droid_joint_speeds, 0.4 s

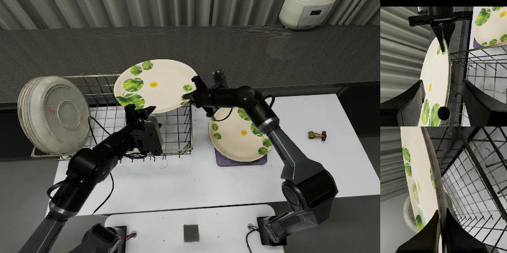R joints 23 98 -95 43 48 49, 409 -8 314, 45 72 -53, -43 -34 -83, 3. L joints -34 66 -72 1 36 64, 300 94 370, 76 -49 -42, -55 -13 -83, 52. Camera 4 5 865, 47 -3 -88, -6 -100 0

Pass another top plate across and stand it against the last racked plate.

[0.00, 0.01, 0.00, 0.02, -0.01, -0.03, 1.00, -0.01, 0.01, 0.00, 0.00, 0.00, -0.01, 0.47]
